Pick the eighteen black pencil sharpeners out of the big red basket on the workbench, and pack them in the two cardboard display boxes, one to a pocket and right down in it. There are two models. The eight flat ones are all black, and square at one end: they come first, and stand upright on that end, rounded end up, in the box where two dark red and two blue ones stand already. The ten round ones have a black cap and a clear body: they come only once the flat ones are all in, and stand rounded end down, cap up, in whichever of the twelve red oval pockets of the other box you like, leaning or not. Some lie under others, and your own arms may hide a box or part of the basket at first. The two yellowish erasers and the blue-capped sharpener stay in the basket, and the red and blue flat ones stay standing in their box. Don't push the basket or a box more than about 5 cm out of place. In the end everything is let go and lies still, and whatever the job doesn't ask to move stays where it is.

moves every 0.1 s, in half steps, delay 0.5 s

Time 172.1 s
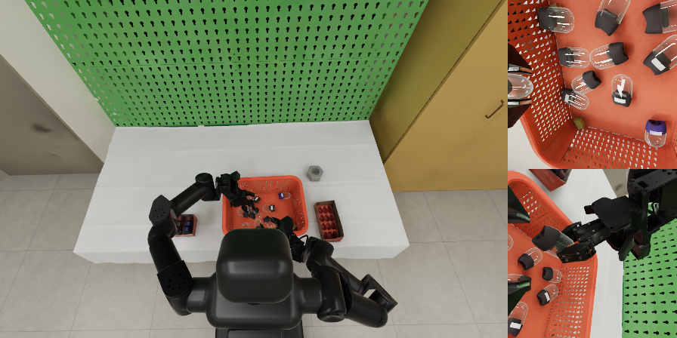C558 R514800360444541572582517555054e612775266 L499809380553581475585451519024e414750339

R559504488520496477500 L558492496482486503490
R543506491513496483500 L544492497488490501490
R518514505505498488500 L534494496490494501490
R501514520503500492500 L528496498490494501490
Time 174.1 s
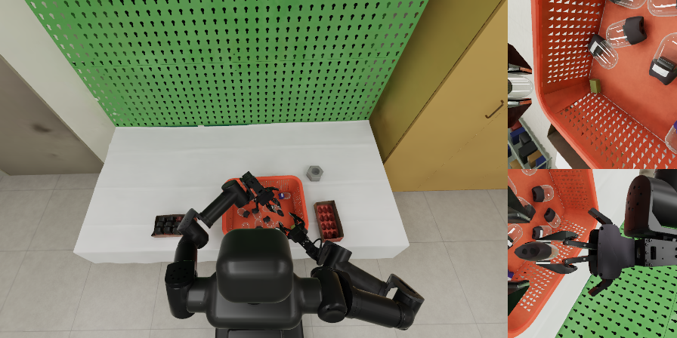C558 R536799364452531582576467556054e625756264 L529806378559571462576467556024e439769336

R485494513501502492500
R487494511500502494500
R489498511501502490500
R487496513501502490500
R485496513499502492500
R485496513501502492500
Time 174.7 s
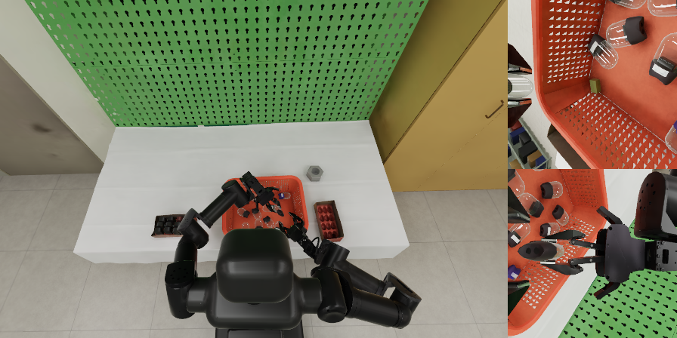C558 R536800366456535583575463555054e624759265 L529806378559571462576467556024e439769336

R489494509500502494500
R494494504
R494494500
R496498498
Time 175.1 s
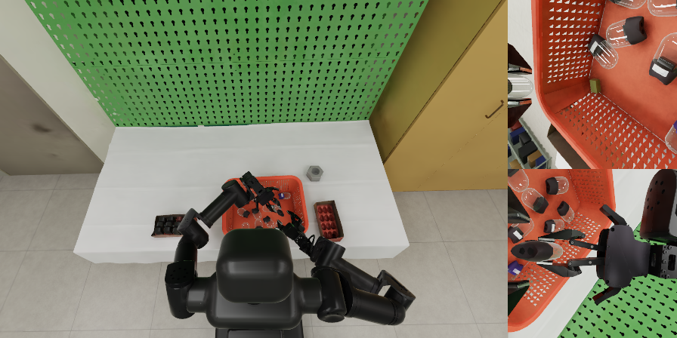C558 R534801368460539583573459555054e622763268 L529806378559571462576467556024e439769336

R496498500
hold
hold
hold
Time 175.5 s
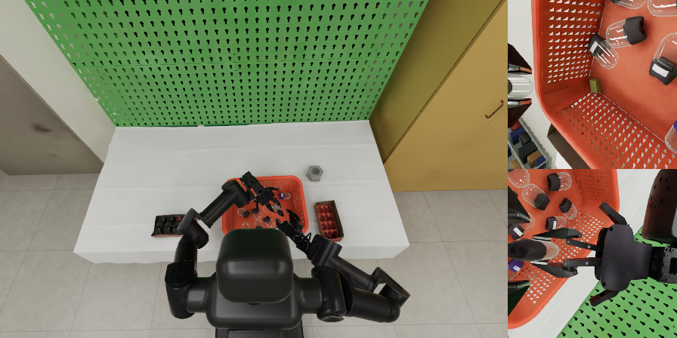C558 R533801369463541583572456554054e619767270 L529806378559571462576467556024e439769336

hold
R500500500500500500460
R500500500500500500460
R500500500500500500460
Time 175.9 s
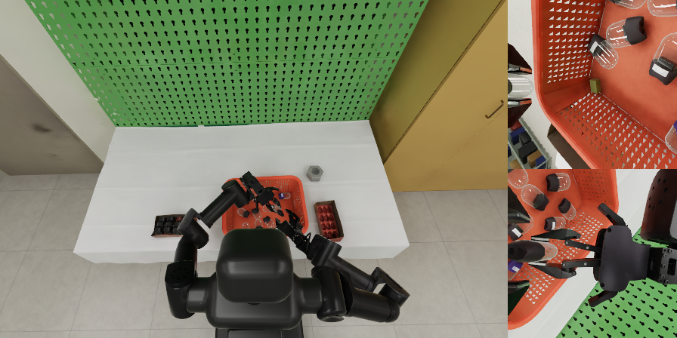C558 R533801369463541583572456554054e619767270 L529806378559571462576467556024e439769336

R500500500500500500475
R500500500500500500477
R500500500500500500477
R500500500500500500477
hold
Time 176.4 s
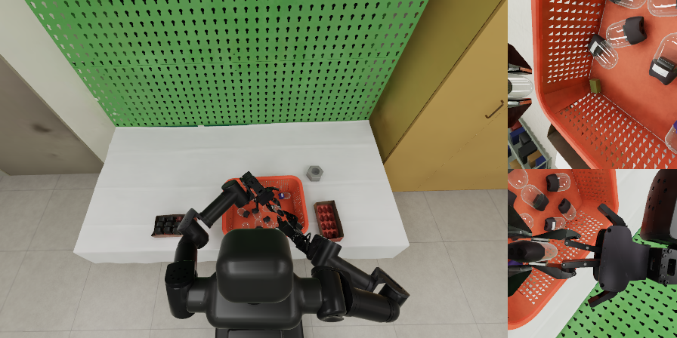C558 R533801369463541583572456554024e619767270 L529806378559572462576467556024e439769336

L500500500500498500530
L500500500500498500530
L500500500500500500526
L498502500500500500508
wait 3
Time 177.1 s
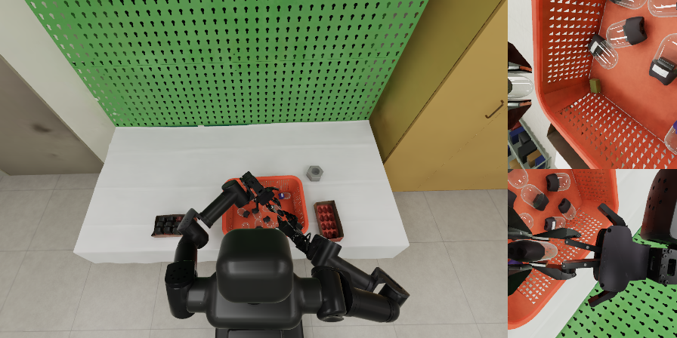C558 R533801369463541583572456554024e619767270 L529806378559572463576467557036e439769336

hold
L489488507
L477476514
R513494485498502500490 L469472520504500504500
R526488470494504500490 L466476522507500509500
R546492473484510501490 L469494518513502513500
R561498482476516500490 L471508514517502517500
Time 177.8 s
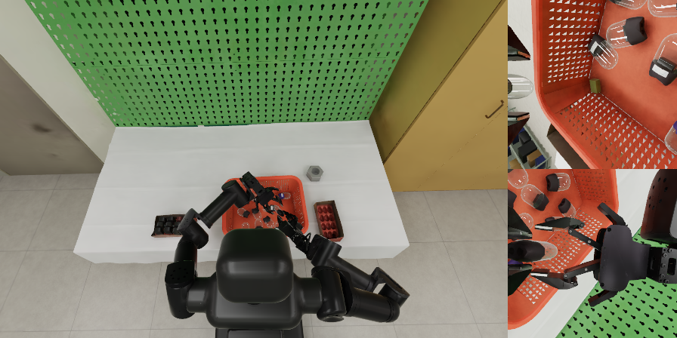C558 R533801369463541583572456554024e620767270 L529806378559571463576467557052e438769336

R571500493474520498490 L475520508515502519500
R572502497472520498490 L482526505515502519500
R572500501472520500490 L482528503517504519500
R574498503474522500490e505492508 L484528503517504519500
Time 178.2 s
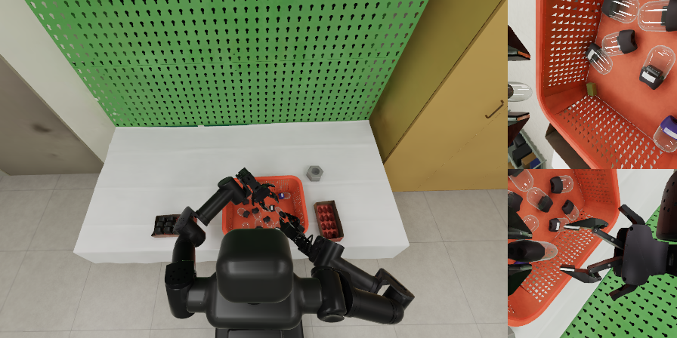C558 R536800366464544582574459554023e622763268 L523802381556575465577469556052e436767337

R574500505474522498490e505492518 L484526505517502517500e483480509
R576500505472522498490 L484528505517502517500e483476511
R574496507472522500490 L478528507517504521500
R574496507472522500490 L482526505517504521500
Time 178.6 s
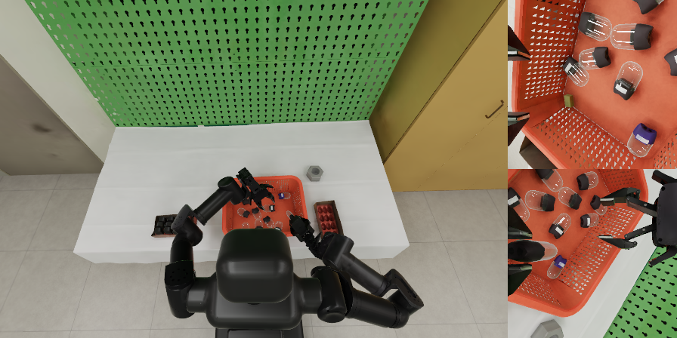C558 R549801363474561575580470552023e624759267 L518807383545585474581473552052e433765338

R576500507472520498490 L484526503515502519500
R576504505472520498490 L484528503515502519500e491478509
R574510501472522498490 L482530503515504519500e491470513
R572512499470522498490 L480526507519504519500
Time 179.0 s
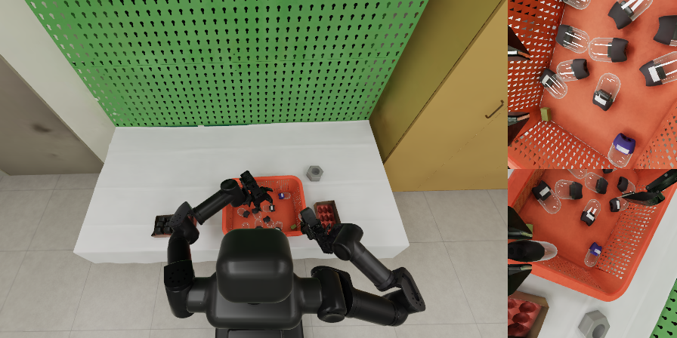C558 R562803361484576563587481545023e625757270 L515813384533593484585478547052e430762339

R572512499470522500490e518428531 L480526507519502519500
R576510501472522498490e510444533 L484528501515504519500
R576510499470522498490 L484528501515504519500e505474514
R572508501470520500490 L486528503515502519500e507468517
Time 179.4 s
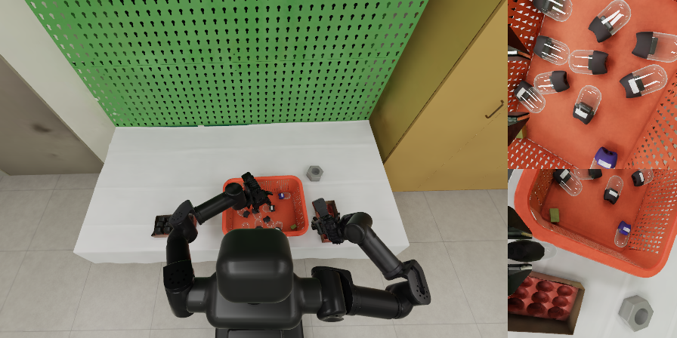C558 R576804361492588547593490535023e628749276 L512819385520598494588485544052e430761340

R566506506474520500490 L481532509517504519500
R558506506476518500490 L485538507513504515500
R540506505484514501490 L492534499507502511500
R524514506492510501490e497496518 L496528500504500506500e512490507
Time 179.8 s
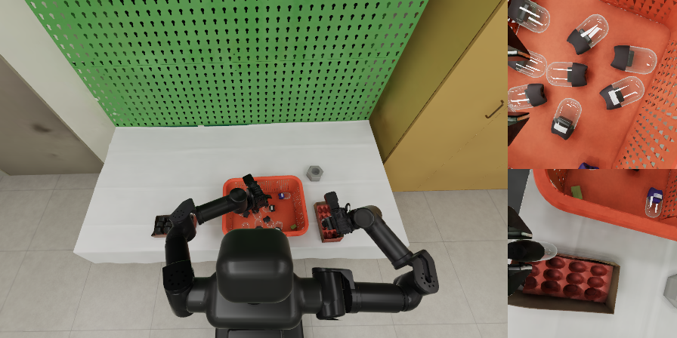C558 R590807359498596526597496522023e631739282 L507824387507600506590492542052e429758341

R516524501494506500490e497496512 L498524500e511486509
R516524501494504498490 L496518506
R512518503 L496514506502500502500
R510516501496502500490 L498512502
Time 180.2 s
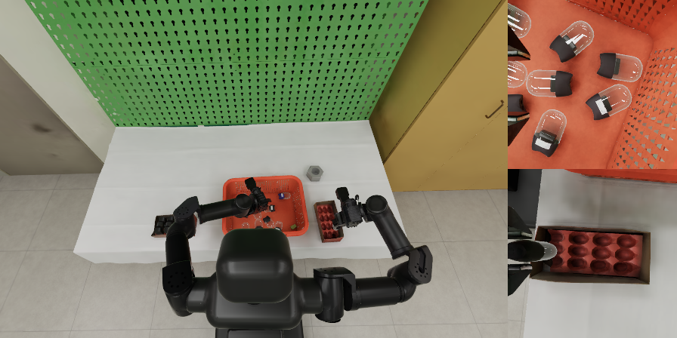C558 R602809358500600508599499511023e629741289 L504831388496599515592498540052e431756342

R508514499 L500512500
R506514500498504500490e502492504 L500514502e510490507
R508514501498504500490e502488504 L500514502502500502500e510488507
R512510501 L496508506
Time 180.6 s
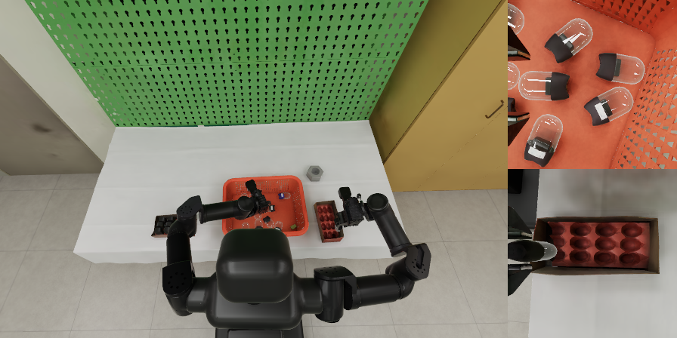C558 R605813358500600503600499507023e628742292 L504835388494598517592499540052e433755343

R508506501 L500504502
R504502500
hold
hold
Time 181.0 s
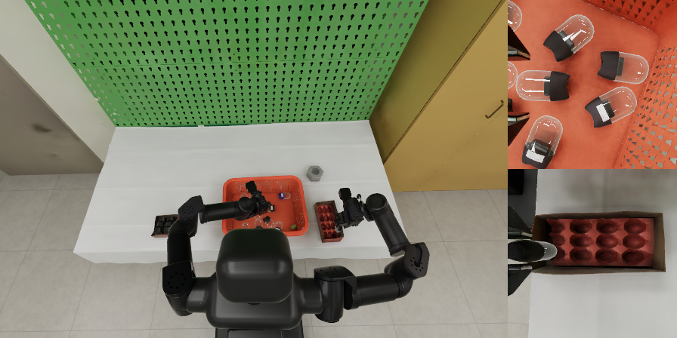C558 R606816358500600501600500506023e628742293 L504838388494598517592499540052e434755343

hold
hold
hold
R502502494492504497490 L500506502
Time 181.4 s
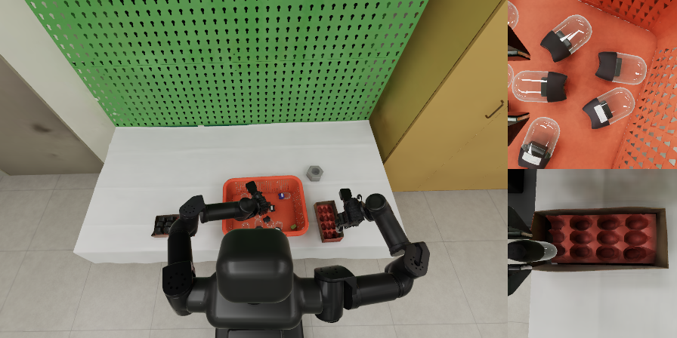C558 R607817358500600501600500505023e628742294 L504839388493598518592500540052e435754344

R501502490484504497490 L498510504
R494510494488502499490 L498514502
R496512502 L498516500498502500500
R498514500 L500518500
R498514498e502492502 L498516502
R498514498e502490502 L500516500
R502512500 L500516500
R500514500 L500518500
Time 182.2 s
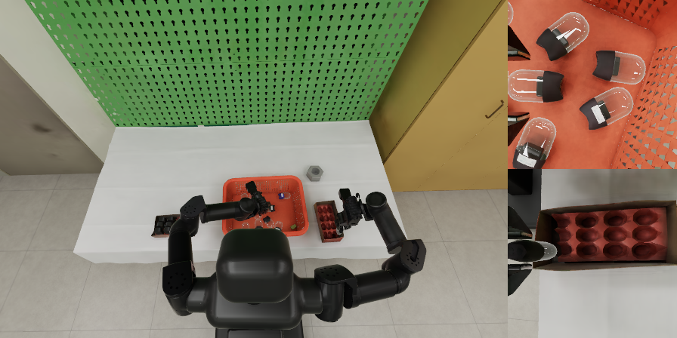C558 R607818357502600494600498503023e627743296 L503841389493598518592499539052e435754344

R498514500 L498516500500502502500
R500514500 L498516500
R500514500 L500516500
R500516500e502492504 L498516500
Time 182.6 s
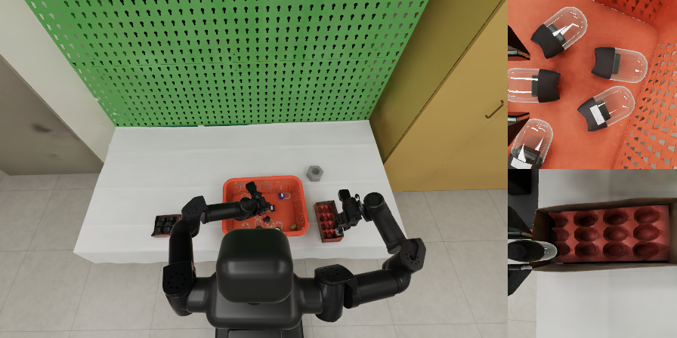C558 R607821357502600494600498502023e627743297 L503843390493598518592500539052e436755343

R500516500e502490504 L498516500
R504512500 L498516500
R502512500 L500518500
R500514500 L500518500
